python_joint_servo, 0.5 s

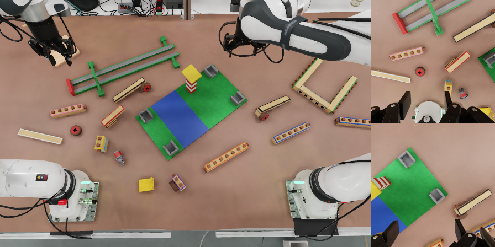R joints 17 2 19 -106 -3 105 38, 458 -197 333, -2 -8 -100, 1 -100 8, 87. L joints -3 -13 -5 -118 1 91 -7, 412 473 360, -26 4 -96, -1 -100 -4, 53. Camera -87 15 1036, 35 1 -94, -1 -100 -1
right.servo_j([0.305, 0.037, 0.330, -1.843, -0.046, 1.838, 0.669])
right.gripper.move(0.087)
left.servo_j([-0.052, -0.219, -0.094, -2.066, 0.011, 1.583, -0.125])
left.gripper.move(0.053)

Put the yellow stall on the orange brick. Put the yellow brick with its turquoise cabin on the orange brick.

right.servo_j([0.382, 0.095, 0.389, -1.839, -0.104, 1.897, 0.828])
right.gripper.move(0.088)
left.servo_j([-0.063, -0.282, -0.102, -2.198, -0.020, 1.642, -0.136])
left.gripper.move(0.054)
